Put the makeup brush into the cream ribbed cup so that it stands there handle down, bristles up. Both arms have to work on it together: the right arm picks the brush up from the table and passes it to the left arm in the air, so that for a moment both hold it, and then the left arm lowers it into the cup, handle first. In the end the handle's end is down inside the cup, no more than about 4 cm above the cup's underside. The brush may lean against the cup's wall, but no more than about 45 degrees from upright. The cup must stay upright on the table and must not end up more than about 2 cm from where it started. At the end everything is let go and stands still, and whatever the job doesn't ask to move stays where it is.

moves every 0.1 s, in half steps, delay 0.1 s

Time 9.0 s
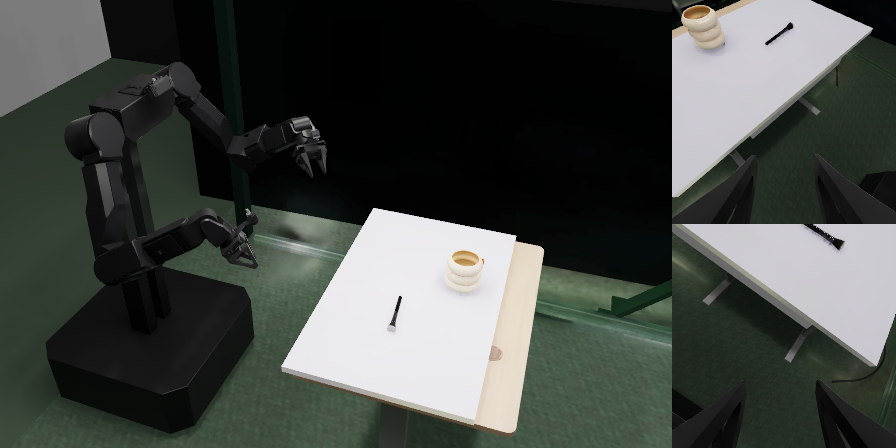C534 R445772602567574498523477406054e343775599 L486757696535559427410500457044e420772776

R494504500495496504500 L499516513508502503500
R496504506 L498514507
R498504505 L498512505
R498502505 L498510507
R497500503 L498506507
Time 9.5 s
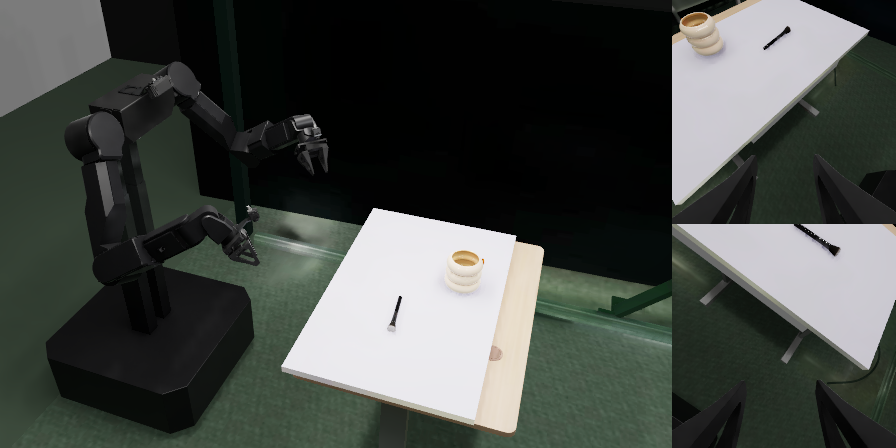C534 R445771602566575497524475406054e344773596 L487756696533560427409501459044e423769777

L499504503
hold
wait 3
B505500500
B510500500
B515500500
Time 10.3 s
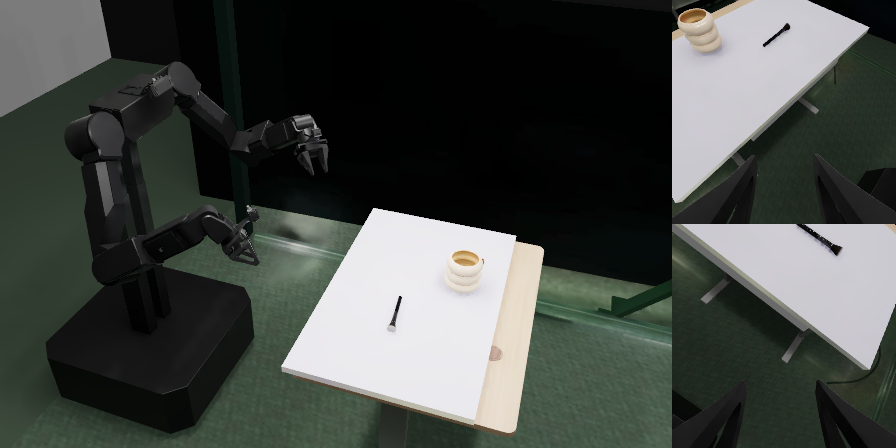C534 R445771602566575497525475406054e344772596 L487757696533560427409500459044e424769778

B518500500
B520500500
B520500500
B520500500
B520500500
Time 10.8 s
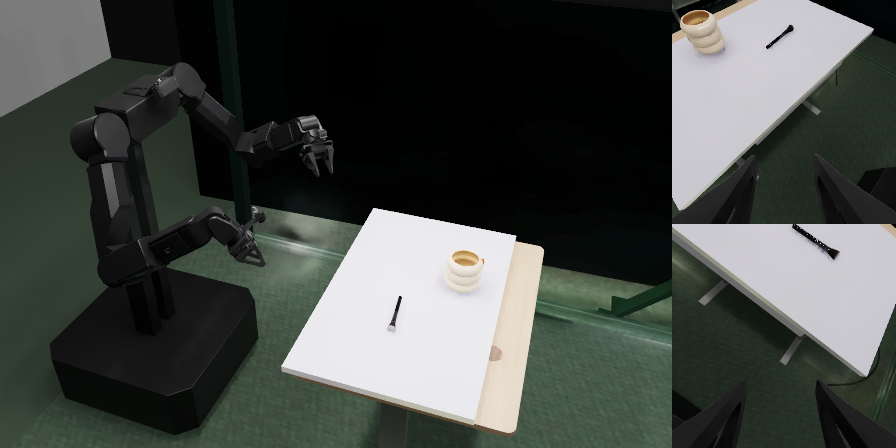C534 R450771600566575497525475406054e348772594 L492757695533561427409500459044e428769776

B520500500
B520500500
B520500500
B521500500
B521500500
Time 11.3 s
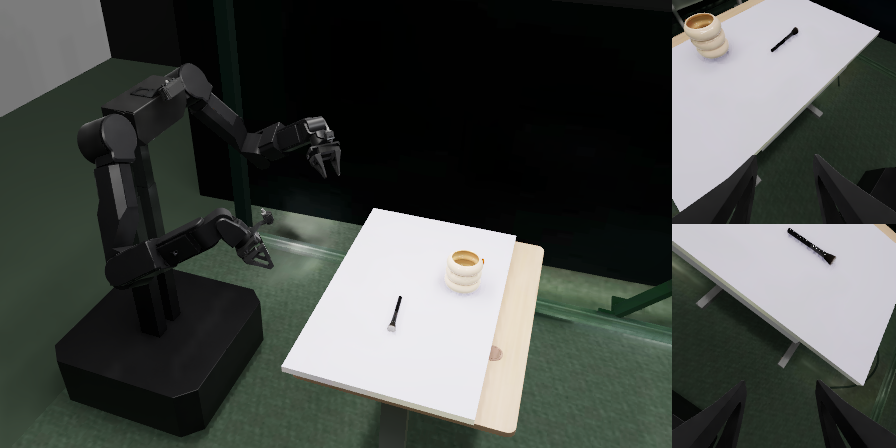C534 R455771598566575497525475406054e354772592 L497757693533561427409500459044e434769774

B521500500
B520500500
B520500500
B520500500
B520500500
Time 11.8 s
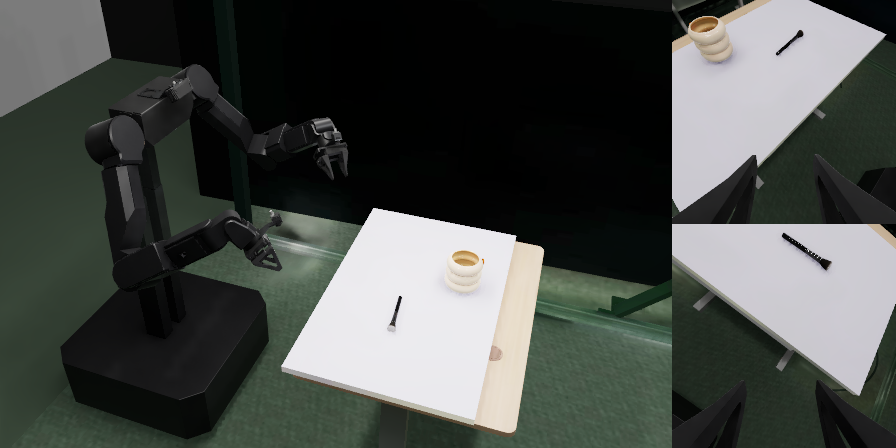C534 R461771596566575497525475406054e360772590 L503757690533561427409500459044e439769772

B520500500
B520500500
B520500500
B520500500
B521500500
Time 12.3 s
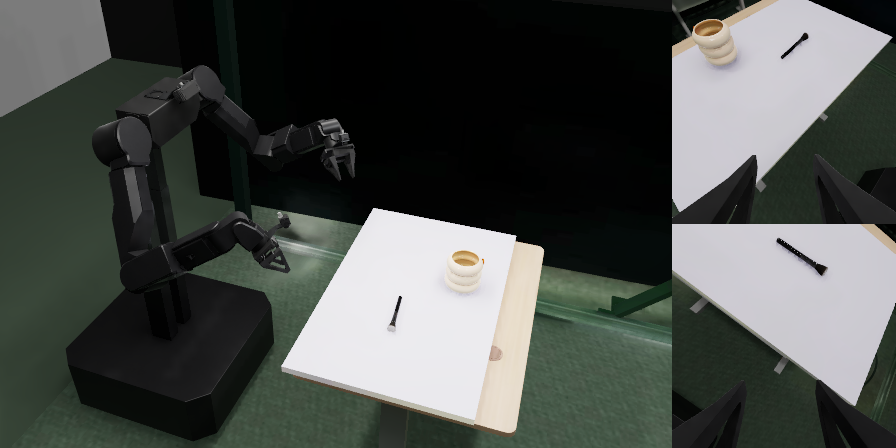C534 R467771594566575497525475406054e365772587 L509757688533561427409500459044e445769770

B521500500
B521500500
B521500500
B520500500
B520500500
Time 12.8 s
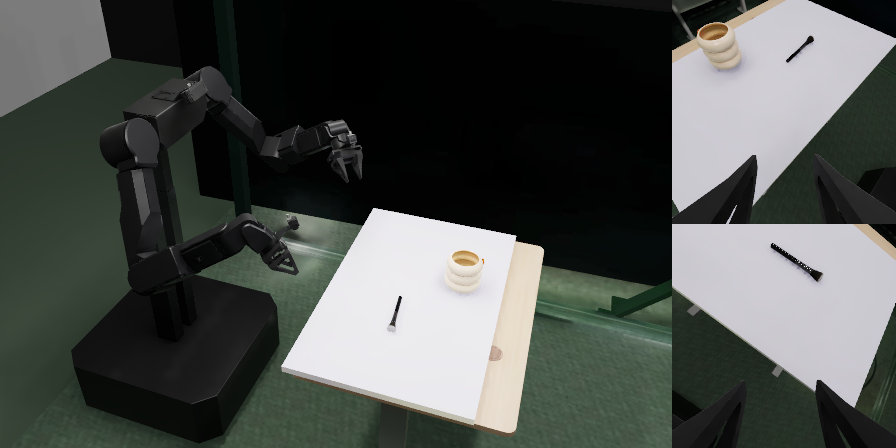C534 R472771592566575497525475406054e371772585 L515757686533561427409500459044e451769768

B520500500
B520500500
B520500500
B520500500
B520500500
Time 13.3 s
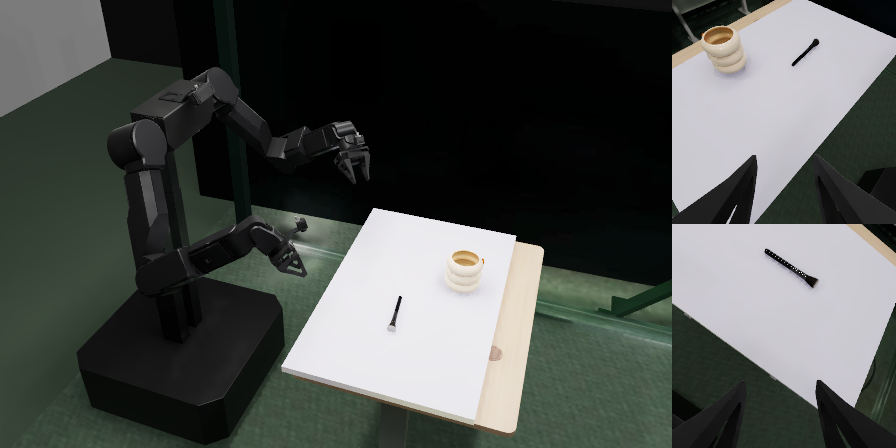C534 R478771590566575497525475406054e377772583 L520757684533561427409500459044e456769765

B520500500
B520500500
B521500500
B521500500
B521500500
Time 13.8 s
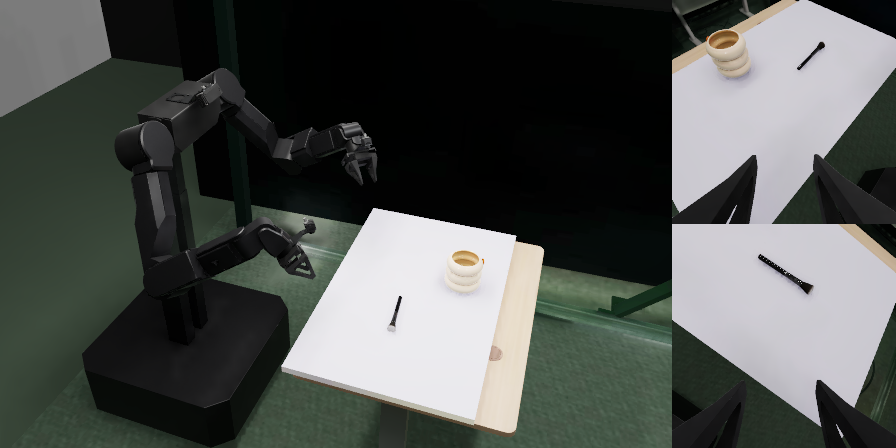C534 R484771588566575497525475406054e383772581 L526757682533561427409500459044e462769763

B520500500
B520500500
B520500500
B520500500
B520500500
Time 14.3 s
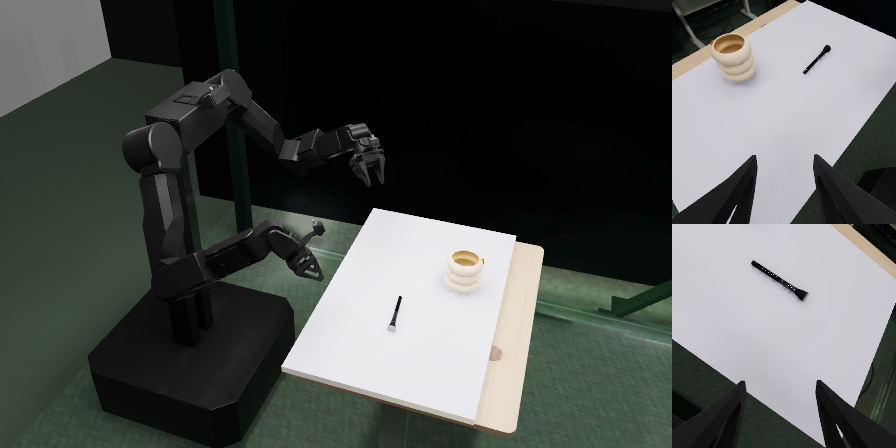C534 R489771585566575497525475406054e388772579 L532757680533561427409500459044e468769761

B520500500
B520500500
B520500500
B521500500
B521500500
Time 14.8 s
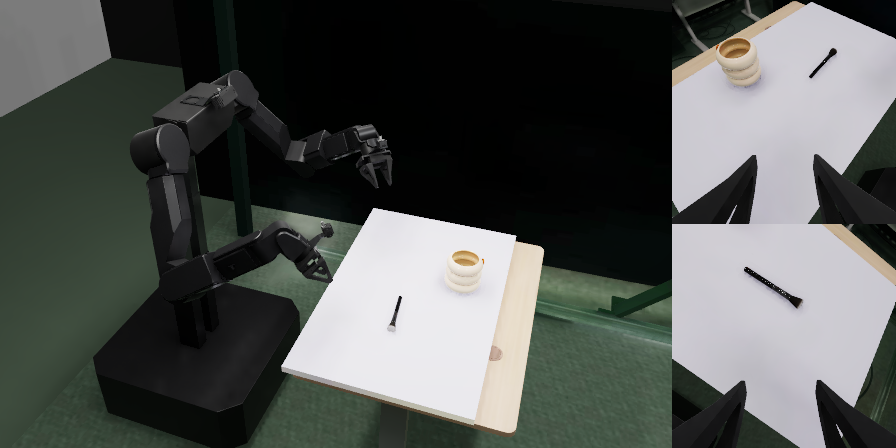C534 R495771583566575497525475406054e394772577 L537757677533561427409500459044e473769759

B521500500
B520500500
B520500500
B520500500
B520500500
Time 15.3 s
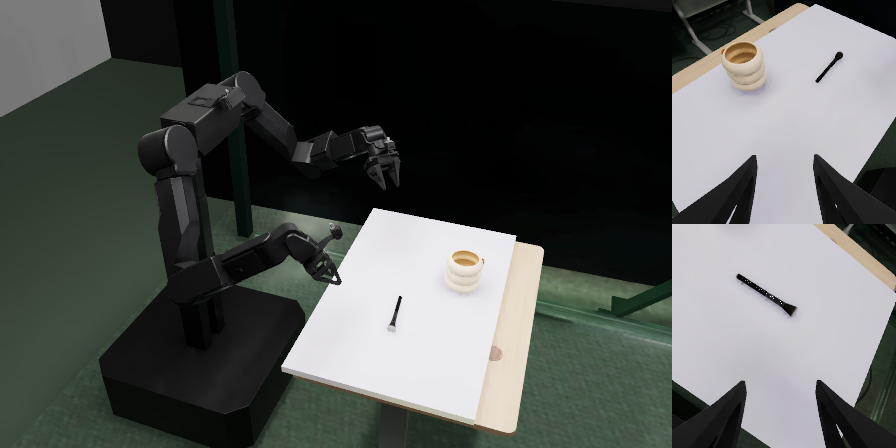C534 R501771581566575497525475406054e400772575 L543757675533561427409500459044e479769757

B520500500
B520500500
B520500500
B520500500
B521500500
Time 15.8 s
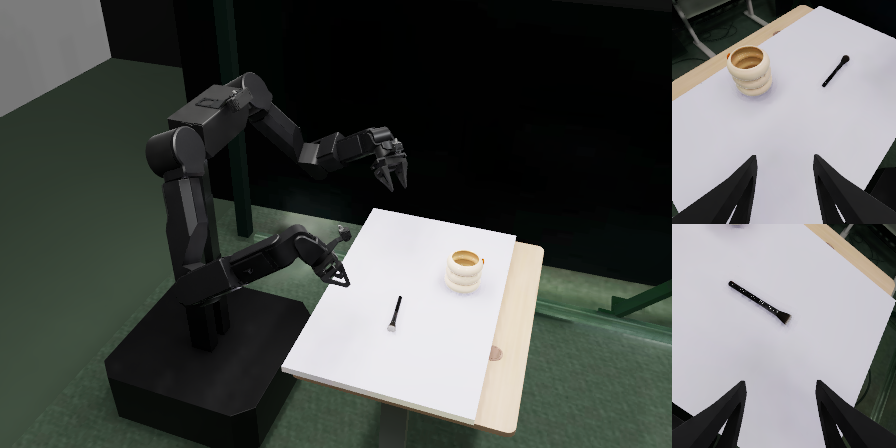C534 R506771579566575497525475406054e405772572 L549757673533561427409500459044e485769755

B521500500
B521500500
B520500500
B520500500
B520500500
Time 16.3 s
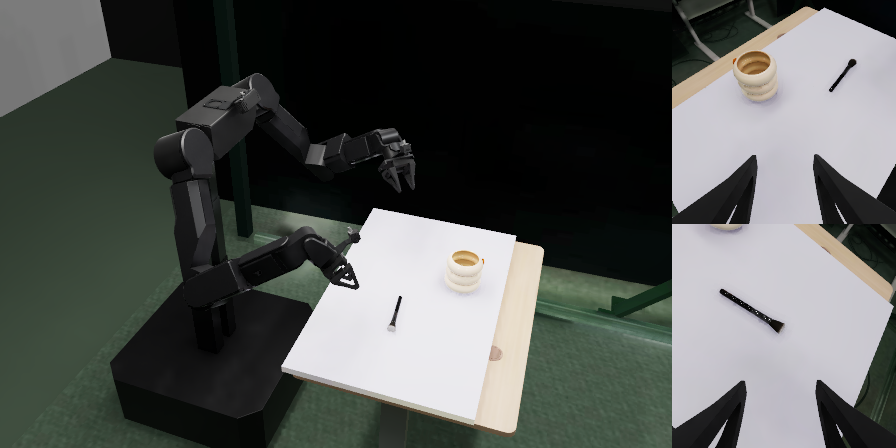C534 R512771577566575497525475406054e411772570 L554757671533561427409500459044e491769753

B520500500
B520500500
B520499500
B520499500
B520499500
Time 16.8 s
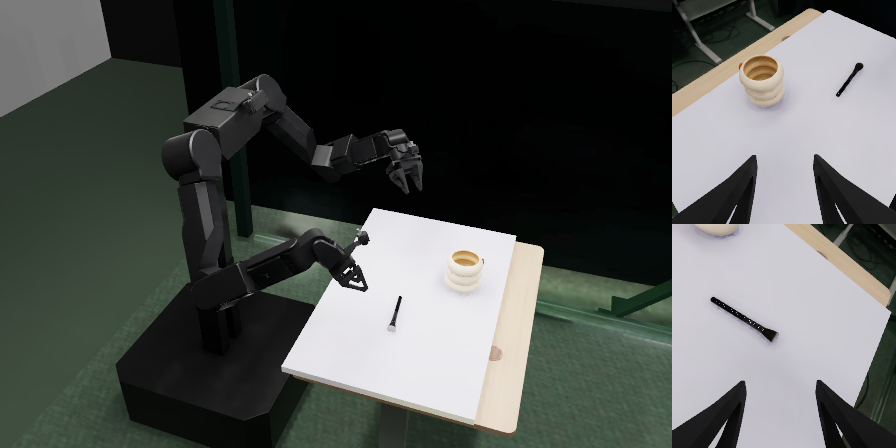C534 R518771575566575497525475406054e417772568 L560757669533561427409500459044e496769750

B521500500
B521500500
B521500500
B520500500
B520499500
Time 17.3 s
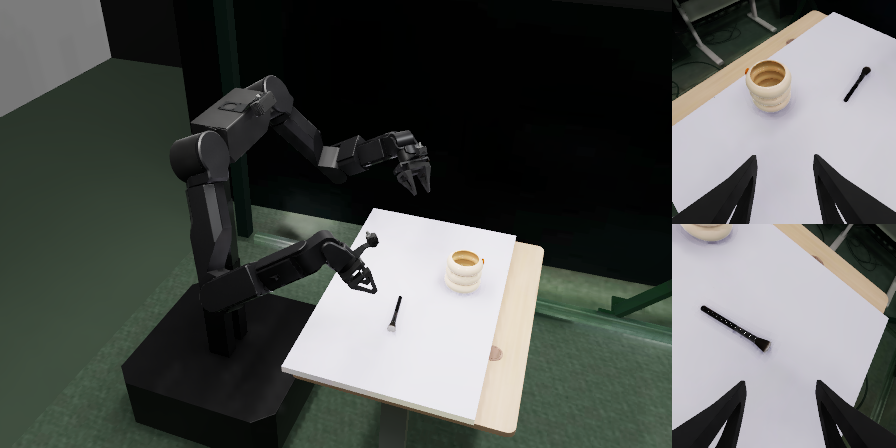C534 R523771573566575497525475406054e422772566 L566757667533561427409500459044e502769748

B520499500
B520499500
B520499500
B520500500
B520500500
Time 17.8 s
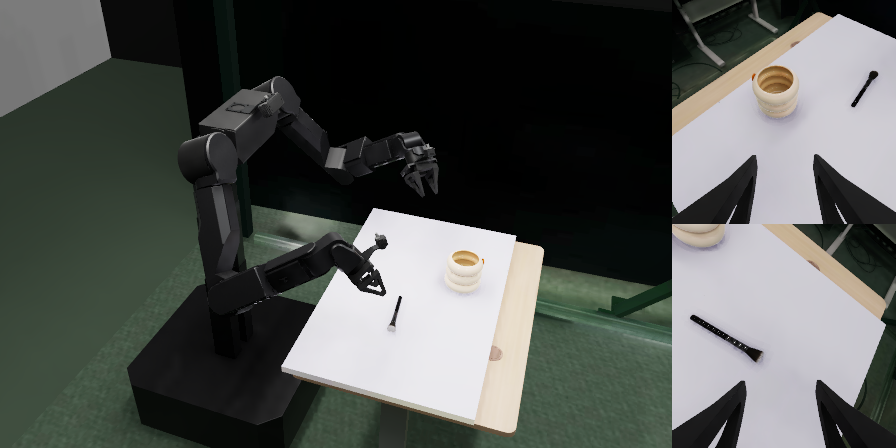C534 R529771570566575497525475406054e428772564 L571757665533561427409500459044e508769746

B520500500
B521500500
B521500500
B521499500
B516499500
